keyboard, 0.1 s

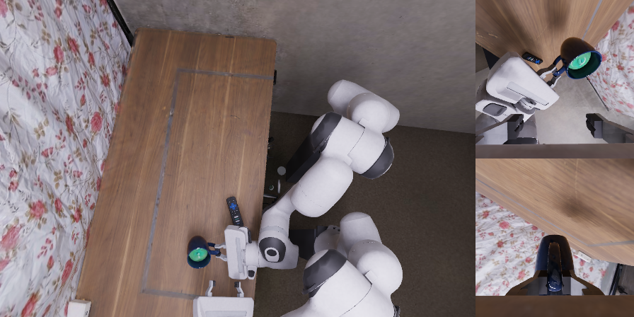R -71 1069 -69, -97 24 5, 8 49 -87, 16. L -42 987 -169, 1 22 98, -88 -46 12, 78. Camera 1252, 0 97 25, 100 0 0

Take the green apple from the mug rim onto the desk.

R> r2 i4 j2 x16 L> a3 f3 s1 i3 q2 l1
